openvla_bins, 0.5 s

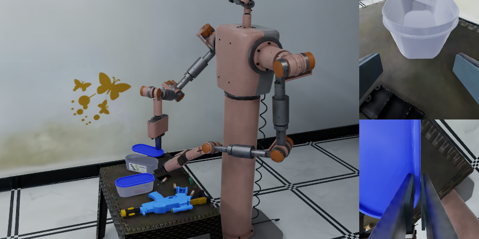R -110 142 2058, 0 94 34, 52 -29 80, 6. L -94 243 1981, -76 38 52, 43 -30 85, 78. Camera 941, 0 -94 -34

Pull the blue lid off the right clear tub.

137 123 142 128 137 131 0 136 117 120 121 133 112 255
